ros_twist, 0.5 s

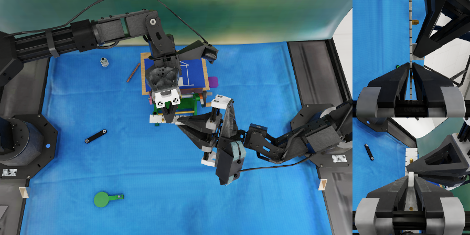R -22 -20 249, 38 90 -20, 66 -12 74, 6. L -2 9 248, -64 -15 -75, -75 -9 66, 2. Camera -207 3 771, 36 -1 -93, -3 -100 0

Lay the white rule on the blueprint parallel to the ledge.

right_twist: {linear: {x: -0.001, y: 0.001, z: 0.001}, angular: {x: 0.01, y: 0.00, z: 0.00}}
right_gripper: {position: 0.000}
left_twist: {linear: {x: 0.008, y: 0.003, z: 0.009}, angular: {x: 0.00, y: 0.00, z: 0.00}}
left_gripper: {position: 0.017}
